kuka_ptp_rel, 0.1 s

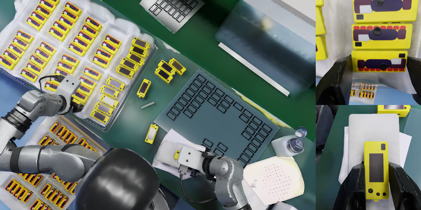R joints -37 -69 33 -41 25 36 66, 161 -76 79, -18 55 -82, 95 31 -1, 25. L joints 63 67 56 -30 -93 63 12, 91 323 25, 25 4 -97, 13 -99 0, 60. Camera 117 -8 937, 14 11 -98, 59 -81 0

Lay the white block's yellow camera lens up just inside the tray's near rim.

R: PTP_REL {A1 0.00, A2 0.04, A3 -0.06, A4 -0.01, A5 0.00, A6 0.04, A7 0.00}
R: GRIP(44.9)
L: GRIP(71.8)
